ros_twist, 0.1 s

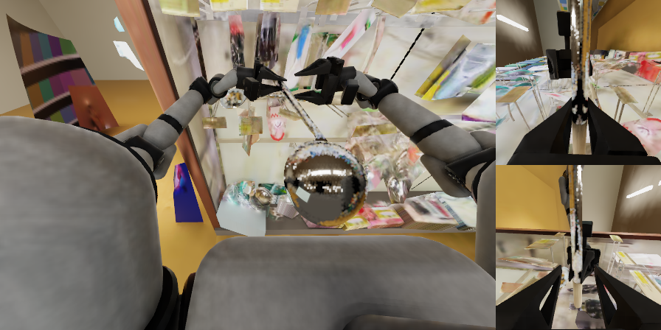R 485 -78 171, -4 99 -12, -1 12 99, 51. L 528 -43 163, -6 -99 -11, -1 11 -99, 21. Base. Camera 65 61 289, 70 0 -71, -1 -100 0

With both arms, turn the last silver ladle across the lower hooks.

right_twist: {linear: {x: -0.012, y: 0.076, z: -0.025}, angular: {x: -0.02, y: 0.02, z: 0.04}}
right_gripper: {position: 0.052}
left_twist: {linear: {x: 0.000, y: 0.000, z: 0.000}, angular: {x: 0.00, y: 0.00, z: 0.00}}
left_gripper: {position: 0.000}
cmd_vel: {linear: {x: 0.000, y: 0.000}, angular: {z: 0.00}}
